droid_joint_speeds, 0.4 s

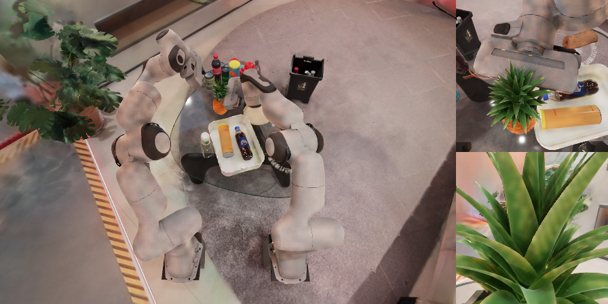R joints 5 49 16 -74 74 126 -71, 748 78 254, 15 93 -34, 99 -16 2, 43. L joints 32 40 -49 -71 -1 106 124, 722 160 395, 3 -50 -86, -100 -7 0, 77. Camera -172 32 1251, 49 0 -87, 1 -100 0

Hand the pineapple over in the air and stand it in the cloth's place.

[0.02, 0.01, 0.01, 0.01, -0.02, -0.02, 0.02, 0.54, -0.07, 0.06, 0.03, -0.18, 0.03, 0.25, -0.01, 0.00]
